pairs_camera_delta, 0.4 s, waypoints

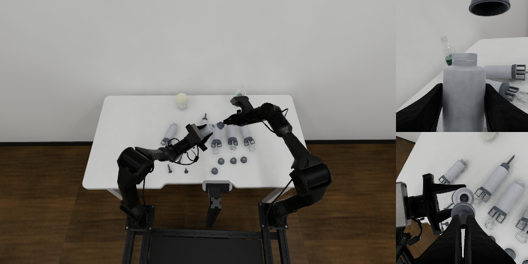R 127 -42 935, -62 14 77, 75 -20 63, 5. L 45 -7 1033, 74 -47 48, 59 80 -13, 43. Camera 1079, 0 -50 -87

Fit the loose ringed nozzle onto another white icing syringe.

R: position x=-11 y=+3 z=+10 rotation rx=+0.0 ry=+0.0 rz=-0.4 grip=-5 | L: position x=+11 y=+7 z=-10 rotation rx=+3.5 ry=+4.3 rz=+1.3 grip=-12
